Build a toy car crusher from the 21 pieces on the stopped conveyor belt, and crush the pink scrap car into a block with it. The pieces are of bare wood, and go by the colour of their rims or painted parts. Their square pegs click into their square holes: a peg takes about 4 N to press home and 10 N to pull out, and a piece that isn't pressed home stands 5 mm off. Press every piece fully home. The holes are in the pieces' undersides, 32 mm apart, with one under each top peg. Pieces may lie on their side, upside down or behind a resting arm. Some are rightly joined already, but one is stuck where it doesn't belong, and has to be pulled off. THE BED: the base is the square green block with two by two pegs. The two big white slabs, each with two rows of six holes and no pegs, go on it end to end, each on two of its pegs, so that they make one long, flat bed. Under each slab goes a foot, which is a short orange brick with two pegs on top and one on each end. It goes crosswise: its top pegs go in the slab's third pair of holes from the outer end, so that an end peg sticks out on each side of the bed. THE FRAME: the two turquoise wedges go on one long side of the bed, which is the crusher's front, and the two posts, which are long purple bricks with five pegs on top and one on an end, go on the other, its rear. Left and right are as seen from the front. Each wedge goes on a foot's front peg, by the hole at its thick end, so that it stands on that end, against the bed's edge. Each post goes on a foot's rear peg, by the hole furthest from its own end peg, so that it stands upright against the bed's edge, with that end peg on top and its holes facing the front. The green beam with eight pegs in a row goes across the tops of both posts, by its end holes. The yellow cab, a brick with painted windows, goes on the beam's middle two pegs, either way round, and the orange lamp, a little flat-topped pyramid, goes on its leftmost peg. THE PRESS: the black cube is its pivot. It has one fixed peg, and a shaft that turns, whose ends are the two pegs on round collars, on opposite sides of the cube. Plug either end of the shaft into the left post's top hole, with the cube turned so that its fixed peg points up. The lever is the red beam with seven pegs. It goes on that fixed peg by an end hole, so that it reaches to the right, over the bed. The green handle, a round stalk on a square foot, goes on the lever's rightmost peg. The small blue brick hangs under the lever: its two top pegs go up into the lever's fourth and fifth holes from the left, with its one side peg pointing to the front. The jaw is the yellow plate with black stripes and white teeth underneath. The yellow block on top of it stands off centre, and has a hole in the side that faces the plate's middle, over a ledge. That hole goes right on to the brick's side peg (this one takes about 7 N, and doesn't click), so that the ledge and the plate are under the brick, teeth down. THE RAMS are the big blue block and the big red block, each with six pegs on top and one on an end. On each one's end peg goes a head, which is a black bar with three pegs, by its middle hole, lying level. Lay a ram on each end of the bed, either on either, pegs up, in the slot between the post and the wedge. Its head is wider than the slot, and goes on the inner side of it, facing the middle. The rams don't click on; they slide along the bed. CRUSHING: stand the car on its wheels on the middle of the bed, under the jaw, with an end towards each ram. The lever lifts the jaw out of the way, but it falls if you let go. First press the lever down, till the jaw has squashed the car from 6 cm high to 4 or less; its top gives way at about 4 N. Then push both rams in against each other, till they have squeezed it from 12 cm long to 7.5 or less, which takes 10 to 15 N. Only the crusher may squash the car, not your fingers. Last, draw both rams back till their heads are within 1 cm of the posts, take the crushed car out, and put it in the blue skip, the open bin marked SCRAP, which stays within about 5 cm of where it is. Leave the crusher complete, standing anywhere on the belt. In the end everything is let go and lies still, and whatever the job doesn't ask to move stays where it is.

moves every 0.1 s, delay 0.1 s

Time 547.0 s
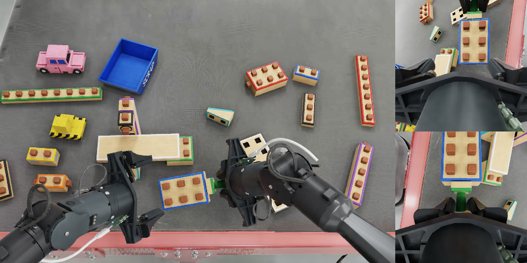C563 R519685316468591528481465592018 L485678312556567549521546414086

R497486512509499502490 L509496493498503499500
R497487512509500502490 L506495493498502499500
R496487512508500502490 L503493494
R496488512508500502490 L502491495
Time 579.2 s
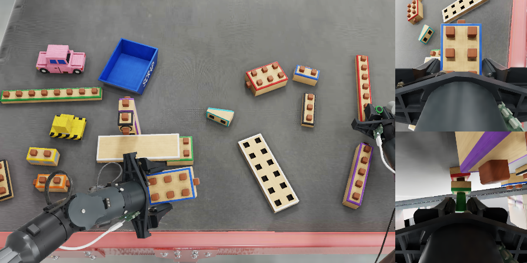C563 R618696373504538592401486510018 L489689316559567544518543411063

R501512499488500499490
R503513499486499496490
R505513498486498495490
R504514497487500492490
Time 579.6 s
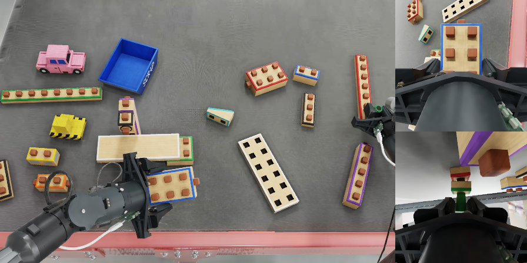C563 R618696374504544590401489510018 L489689316559567544518543411063

R503514496489503490490
R504521492489504492490
R505527490489504496490
R505532486488503499490
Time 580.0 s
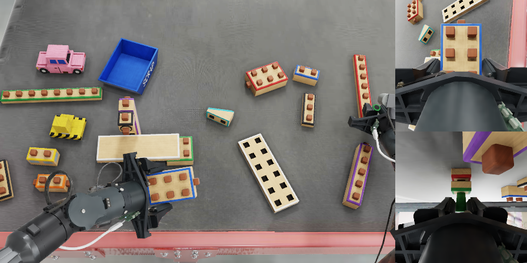C563 R617697375508549587400500510018 L489689316559567544518543411063

R505539483486503500490
R505541481485503501490
R505544479484504501490
R505543479485504501490
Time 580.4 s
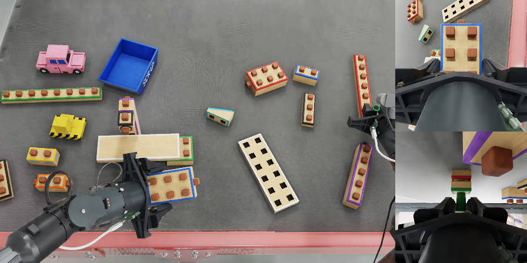C563 R617698374509550586400500510018 L489689316559567544518543411063

R505542480485504501490
R505541480486503501490
R504540481486503502490
R504528487491503502490
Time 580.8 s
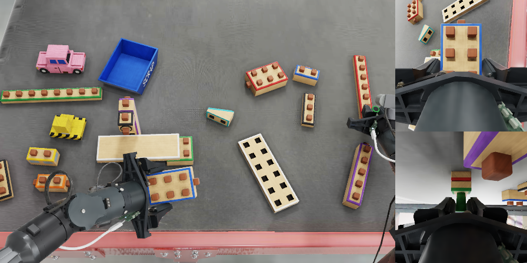C563 R617698374509551585400501510018 L489689316559567544518543411063

R503517493495502501490
R503508496498501501490
R502500500501501501490
R502501500
R502503499
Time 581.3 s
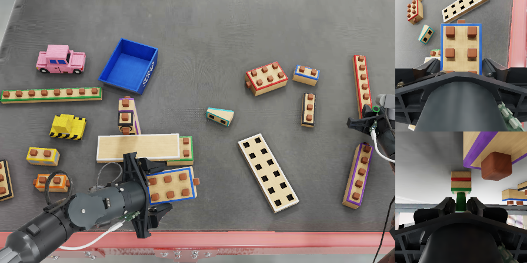C563 R617698374509550586401500510018 L489689316559567544518543411063

R502503499
R502504499
R502504499
R502504499
R502504498
R502504499
R502504499
R502504498
R502504498
R502504498
R502504499
R502515495496501501490
R503526491492501501490
R503532488490502501490
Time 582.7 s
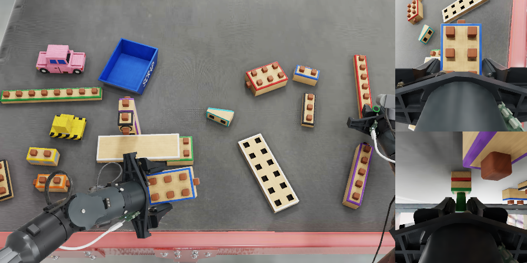C563 R617698374509550586401500511018 L489689316559567544518543411063

R503537485488502501490
R503540483486502501490
R504543481485503501490
R504542481486503501490
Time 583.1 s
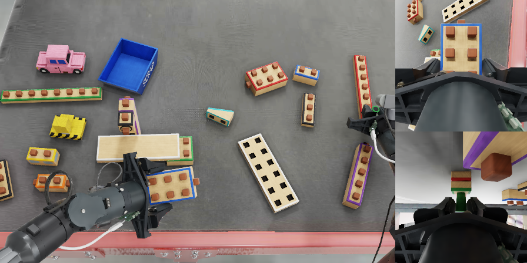C563 R617698374509550586401501510018 L489689316559567544518543411063

R504542482486503501490
R504542482486503501490
R504542482486503501490
R503530487490502501490
R503519493494501501490
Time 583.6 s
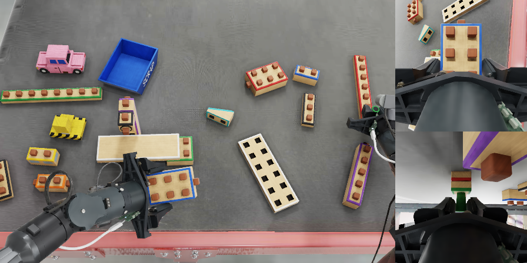C563 R617698374509550586401501510018 L489689316559567544518543411063

R502511497497501501490
R502502500501501501490
R502504500
R502505500
R502505499
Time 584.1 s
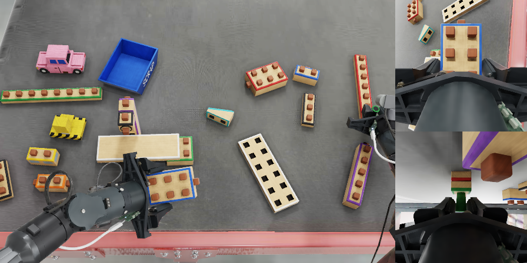C563 R617698374510550586401500511018 L489689316559567544518543411063

R501505499
R502505499
R501505499
R501505499
R501505499
R501505499
R501505499
R501505499
R501505499
R501505499
R502519493493501501490
R503533487488501501490
R503532487488502501490
R504541482485502501490
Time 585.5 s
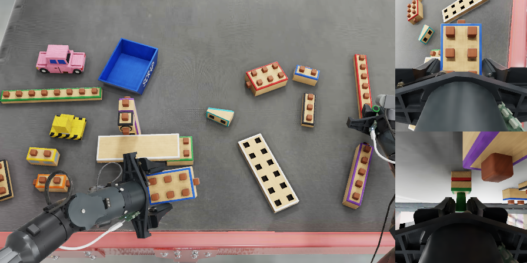C563 R617698374509550586401501510018 L489689316559567544518543411063

R504552476481503501490
R504556473479504502490
R505561470478504502490
R505560470478504502490
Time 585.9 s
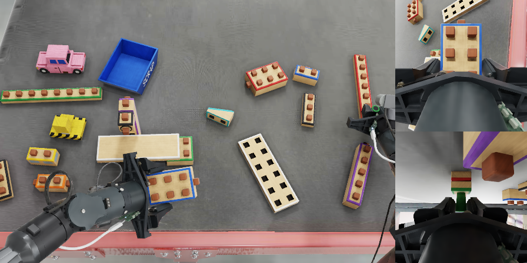C563 R617698374509550586401501510018 L489689316559567544518543411063

R504558471479504502490
R503543480485503502490
R503528488491502501490
R503514494496502501490
R502501500501501501490
R502503500
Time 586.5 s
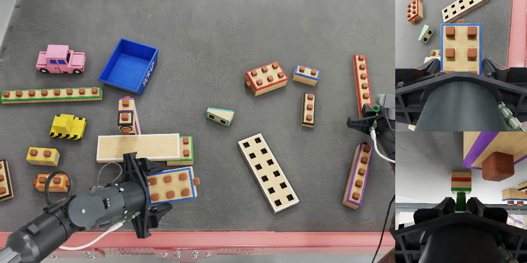C563 R617698374509550586401501510018 L489689316559567544518543411063

R502505499
R502505498
R501505498
R501505498
R501505498
R502505498
R501505498
R501505498
R501505498
R501505498
R502505498
R501505498
R502506499498500501514
R502506499498500500513
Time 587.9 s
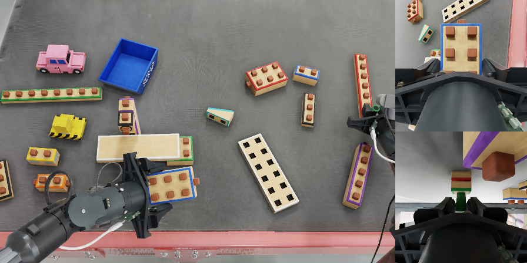C563 R617698375509549586401500511018 L489689316559567544518543411063

R502506499498500500510
R502503499
R502502499
R502501499
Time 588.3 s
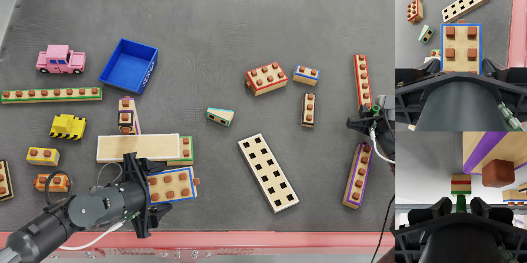C563 R618699374509550586401500511029 L489689316559567544518543411063

R502501499
R502502499
R502502499
R502501499
R502501499
R502502499
R502501500
R501501499
R502501499
R500497492
R498492485500500500500
R491483477
R485475473501499500500
R474475478504498501500
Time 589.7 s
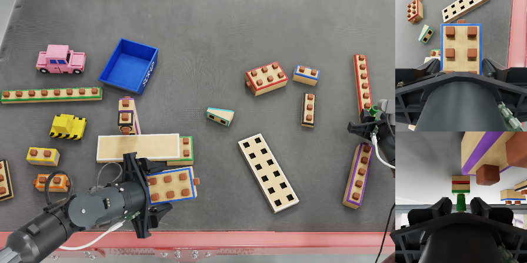C563 R616697369509550586401499511029 L489689316559567544518543411063

R466480485505497501500
R461485490506497502500
R458487495507498502532
R457488497508498503532
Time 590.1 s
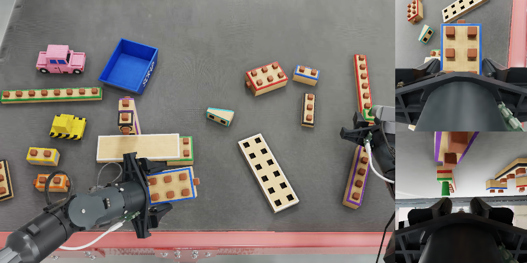C563 R606690363506546589400497509036 L489689316559567544518543411063

R460489498508498503517
R460493499508500502500
R459496499508501502500
R463505500506503500500
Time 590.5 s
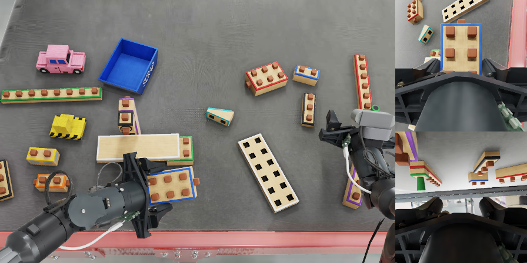C563 R592687362504538592401492507060 L489689316559567544518543411063

R468510500504504499500
R476518503501505497500
R482525505498505497500
R486526505496504496500
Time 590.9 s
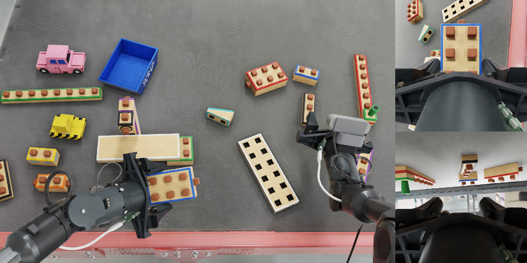C563 R583689361509534593401492513060 L489689316559567544518543411063

R490518504497501497500
R492514507498500497500
R492512510499499497500
R492511511499498496500
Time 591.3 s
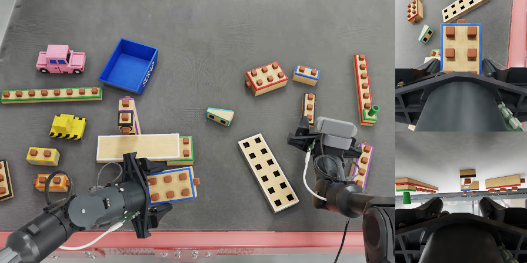C563 R581695362515538591402495518060 L489689316559567544518543411063

R492508512500498497500
R492506511500497497500
R492506511500498497500
R492506511500497497500
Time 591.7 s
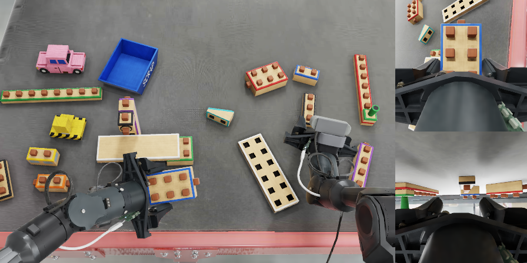C563 R580698364517539590402497520060 L489689316559567544518543411063

R492506510500497497500
R493503508501497498500
R493501507501497498500
R493500506501497498500
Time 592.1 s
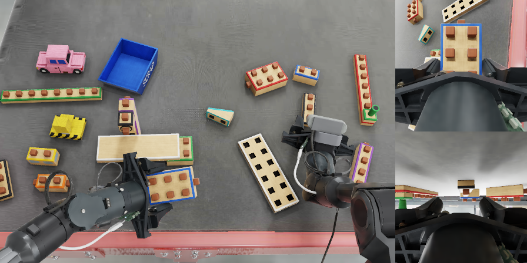C563 R580700365518540590402498521060 L489689316559567544518543411063

R493499506501496498500
R493499506501496498500
R493499505501496499500
R493499505501496499500
R493500505501496499500
R492500505501496498500
R492499505501496498500
R493499505501496498500
R493500505501496499500
R493500505501496499500
R493500505501496499500
R493500505501496498500
R492500505501496498500
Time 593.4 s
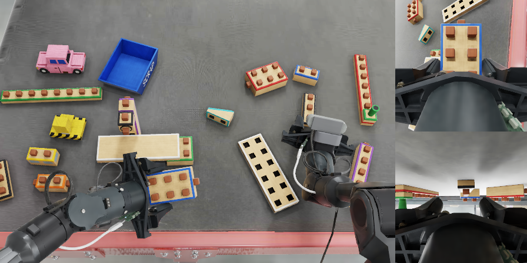C563 R580700365518539590402498521060 L489689316559567544518543411063

R494499505501497499500
R494499505501497499500
R494499504501497499500
R494499504501497499500
R494499504500497499500
R494499504500497499500
R494500503500497499500
R494500503500497499500
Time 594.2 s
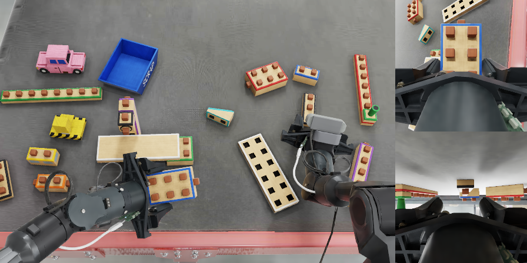C563 R580700366518539590402498520060 L489689316559567544518543411063

R494500503500497499500
R494500503500497499500
R494500503500497499500
R494500503500497499500
R495501502
R496501502
R498501501
hold
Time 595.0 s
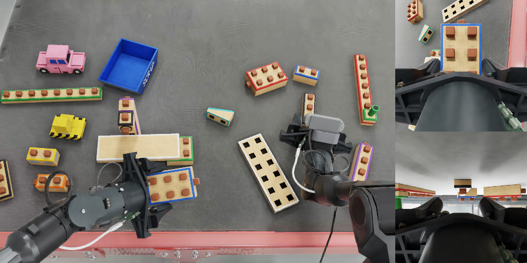C563 R579700366517539591402499518060 L489689316559567544518543411063

hold
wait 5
R500508503
R500515505
R500513504
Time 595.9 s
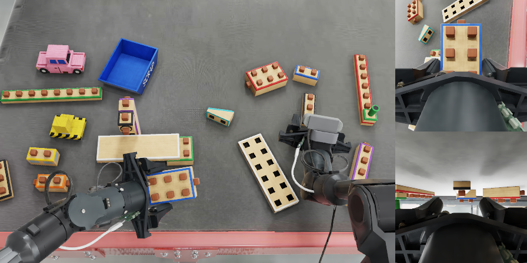C563 R578702367516539591402500518060 L489689316559567544518543411063

R502508508
R503504511503501501500
R503502512503501501500
R503500507
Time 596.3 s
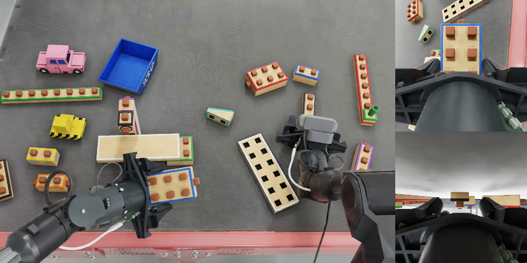C563 R578706369516540591401500517060 L489689316559567544518543411063

R503498506
R504498507
R505498508
R505498507
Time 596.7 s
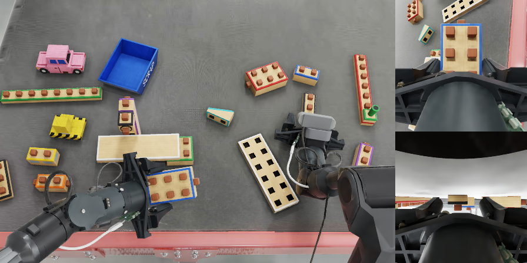C563 R577707372515539591401500517060 L489689316559567544518543411063

R505498506
R505498506
R505499504
R504499501
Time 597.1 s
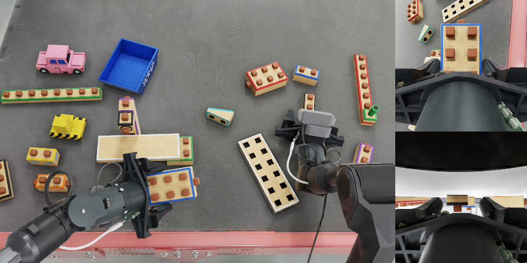C563 R578707374515538591401500517060 L489689316559567544518543411063

R504499500
R504498499
R504498499
R503498499
R503498499
R503497499
R503497499
R503498499
R503498499
R503498499
R503498499
R505498499
R506499499500502501500
R505499499
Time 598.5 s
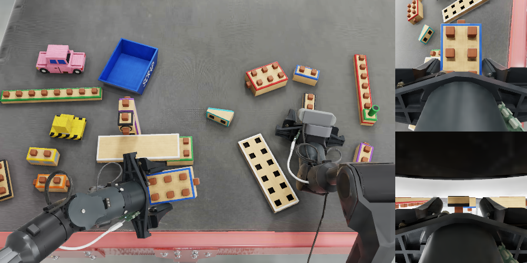C563 R579708374516538591401499517060 L489689316559567544518543411063

R503499499
R502498499
R502498499
R502499499
R502499499
R502498500
R502498499
R502499499
R502499499
R502498499
R502498500
R502499499
R502499500500501500460
R502499500500501500460
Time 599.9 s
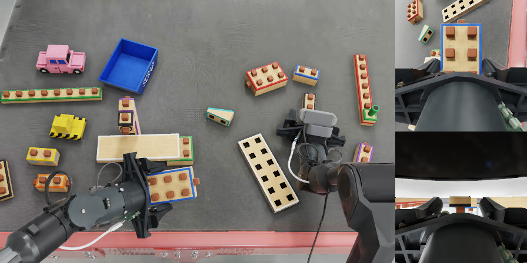C563 R579708374516538591402499517053 L489689316559567544518543411063

R502499500500501500460
R502499500501501500469
R502499500501501500469
R502499500501501500469
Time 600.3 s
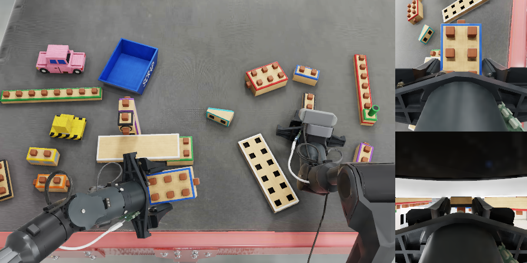C563 R579708374516538591402499518031 L489689316559567544518543411063

R502499500
R502499500
R502499500
R502499500
R502499500
R502499500
R501499500
hold
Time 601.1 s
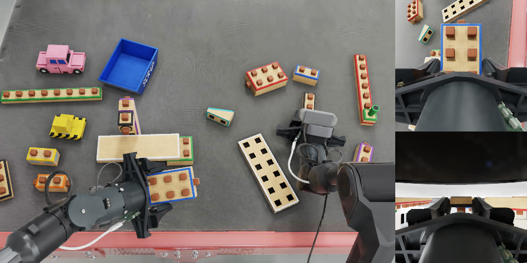C563 R579708374516538591402499518031 L489689316559567544518543411063

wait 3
R501489500 L497500498501500501490
R500480501 L494501497502500502490
R500469493 L492502496503500503490
R500461485502500500490 L490504495504500503490
R502459479505501501490 L490504496505500504490
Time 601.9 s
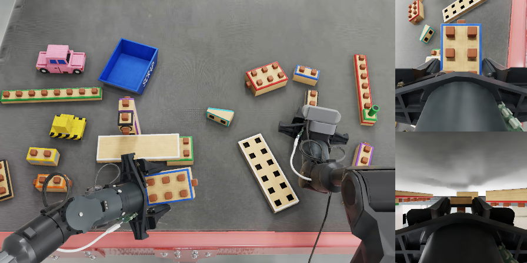C563 R580700373517536592402498519031 L488689315558567546517545412063

R504461476507502502490 L491503498505501504490
R506463475508503502490 L492502500506501504490
R508462476509505505490 L491503501506501504490
R510461477510506507490 L490503501506500504490
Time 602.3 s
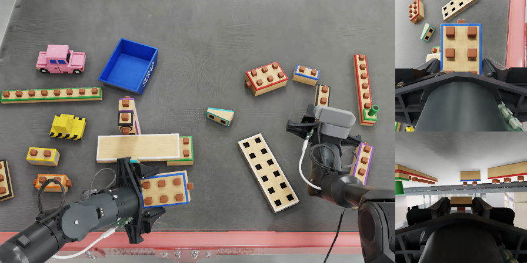C563 R581688367519530594402494521031 L486689314557567547514549414063

R511464480510507508490 L491503502507501505490
R512468479509508510490 L490502503508501505490
R513470478509508513490 L489502504510501506490
R509482484506505510490 L491502504508501505490
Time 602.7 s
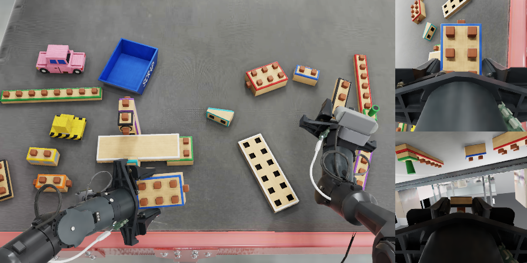C563 R586674361525520595406481529031 L483689314555566550511554417063

R509485485505505512490 L491502505509501506490
R509486484505506514490 L491501505510502506490
R509486482506507517490 L490500506512502507490
R509488482506507519490 L491499507513502507490
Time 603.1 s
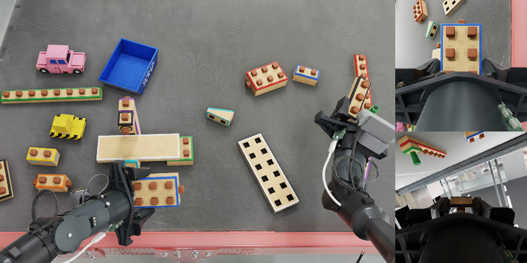C563 R590666355531515594414463534031 L481689314553565554507560421063

R507492484505505520490 L491498509514503508490
R505495486504504520490 L492497509515503508490
R502499488503503520490 L493496510515503508490
R500501489503502520490 L494495511515503507490
